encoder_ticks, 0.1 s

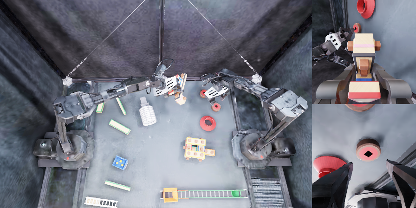R joints -59 9 24 1 71 2, 254 -309 61, -22 -12 -97, 49 -87 0, 55. L joints 31 23 -7 -28 32 -47, 255 -82 179, 12 -72 -68, -4 69 -73, 31. Camera -188 18 1056, 40 2 -92, 0 -100 -2
1378,2147,2323,2062,2857,2074,55,2399,2305,1971,1727,2415,1512,31

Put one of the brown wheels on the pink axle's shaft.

1380,2156,2343,2061,2840,2076,56,2400,2305,1971,1727,2416,1512,0
